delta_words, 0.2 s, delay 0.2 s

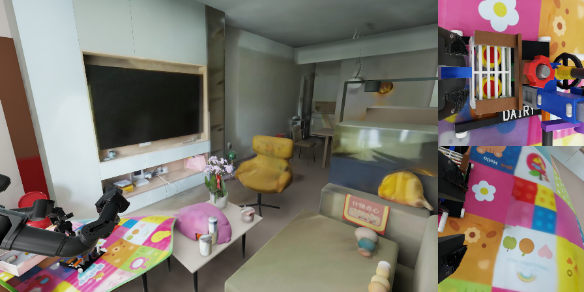R -687 782 1136, -20 86 47, 95 29 -12, 46. L -963 963 1139, 49 85 -21, -32 -5 -95, 14. Camera 1021, 0 24 97, 100 0 0

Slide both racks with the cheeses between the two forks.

R right 0 open 1 L right 6 near 2 tipaway 0 close 14
